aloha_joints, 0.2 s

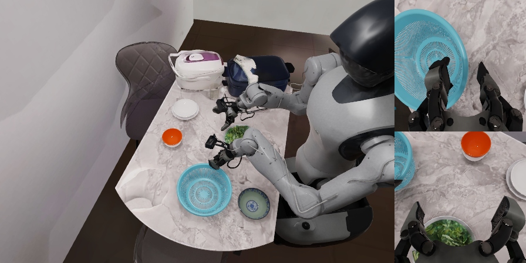R joints -90 -78 92 -127 -76 -3 65, 451 -237 188, 79 13 -60, 17 -99 1, 121. L joints 35 -82 -22 -85 66 32 -71, 495 -35 127, 60 -10 -80, -48 -84 -26, 44. Camera 644 505 1158, -7 -58 -81, -99 12 0
[0.605, -1.439, -0.376, -1.477, 1.145, 0.560, -1.246, 0.36, -1.562, -1.365, 1.599, -2.216, -1.334, -0.049, 1.129, 1.00]

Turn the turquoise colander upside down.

[0.602, -1.441, -0.377, -1.477, 1.143, 0.560, -1.245, 0.37, -1.562, -1.365, 1.599, -2.216, -1.334, -0.049, 1.129, 1.00]
